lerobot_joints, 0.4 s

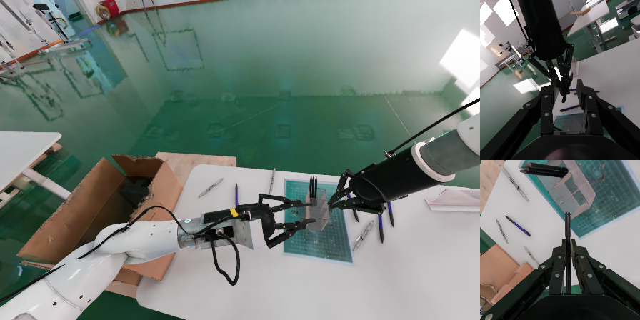R joints 112 -67 -63 44 -91 -93 146, 492 -108 227, 8 39 -92, -59 -72 -36, 8. L joints -41 51 28 -79 44 52 45, 420 -35 291, 40 -91 -8, -79 -30 -54, 31. Camera 215 21 707, 61 26 -75, 25 -96 -12
{"right_j1.pos": 111.7, "right_j2.pos": -66.6, "right_j3.pos": -63.2, "right_j4.pos": 44.1, "right_j5.pos": -91.2, "right_j6.pos": -92.6, "right_j7.pos": 145.5, "right_grip.pos": 8, "left_j1.pos": -40.8, "left_j2.pos": 50.8, "left_j3.pos": 27.8, "left_j4.pos": -78.9, "left_j5.pos": 43.9, "left_j6.pos": 51.8, "left_j7.pos": 45.4, "left_grip.pos": 33}

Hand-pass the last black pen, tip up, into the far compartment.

{"right_j1.pos": 114.6, "right_j2.pos": -65.9, "right_j3.pos": -70.1, "right_j4.pos": 43.1, "right_j5.pos": -82.5, "right_j6.pos": -91.6, "right_j7.pos": 146.6, "right_grip.pos": 0, "left_j1.pos": -39.3, "left_j2.pos": 52.1, "left_j3.pos": 26.2, "left_j4.pos": -76.1, "left_j5.pos": 42.6, "left_j6.pos": 54.9, "left_j7.pos": 49.2, "left_grip.pos": 34}
